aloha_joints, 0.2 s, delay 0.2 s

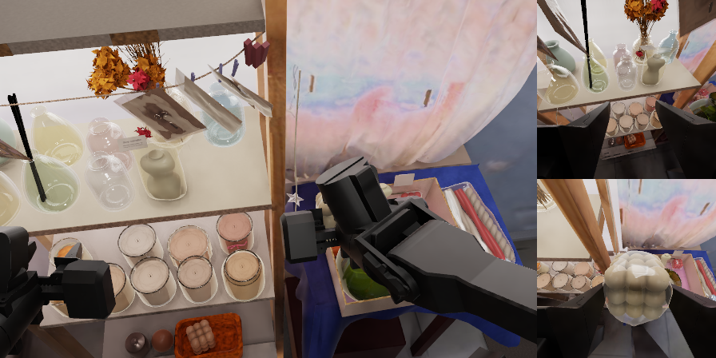R joints 30 64 25 -11 18 22, 270 -133 68, 69 4 -73, 4 -100 -3, 59. L joints 17 24 23 -32 23 14, 224 230 149, 85 -14 -51, -16 -99 0, 52. Camera -51 -2 649, 57 -5 -82, -12 -99 -2
[0.298, 0.416, 0.393, -0.560, 0.394, 0.241, 0.61, 0.531, 1.113, 0.443, -0.200, 0.313, 0.391, 0.69]

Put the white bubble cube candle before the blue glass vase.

[0.298, 0.416, 0.393, -0.560, 0.394, 0.241, 0.61, 0.782, 1.013, 0.454, -0.128, 0.383, 0.300, 0.35]
